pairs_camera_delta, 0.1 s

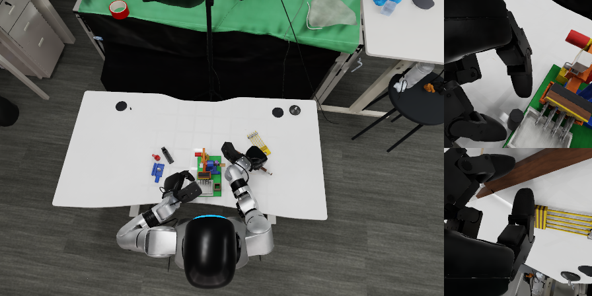R 127 55 1109, 2 36 93, 58 -77 28, 23, tips 4 70 133, 2 101 128, -42 45 65. L -127 159 1038, 48 30 83, 5 93 -37, 39, tips 13 -61 128, 11 -108 133, -36 -43 61. Camera 1091, 0 -36 -93

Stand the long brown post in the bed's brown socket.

R: position x=-1 y=-1 z=-1 rotation rx=+0.2 ry=+0.1 rz=-0.2 grip=+7 thumb thumb_x=+0 thumb_y=+0 thumb_z=+0 index index_x=+0 index_y=+0 index_z=+0 | L: position x=+0 y=+0 z=+0 grip=+6 thumb thumb_x=+0 thumb_y=-1 thumb_z=+0 index index_x=+0 index_y=+1 index_z=+0 middle middle_x=+0 middle_y=+0 middle_z=+0
